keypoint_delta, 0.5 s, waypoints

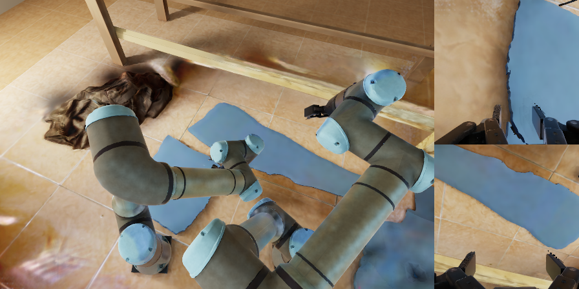R 344 624 518, 0 88 48, -100 -2 2, 88. L -15 993 433, -47 87 -15, -83 -38 42, 41. Camera 1043, -1 84 55, 100 1 0

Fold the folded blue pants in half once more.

L491520502503502499495499502
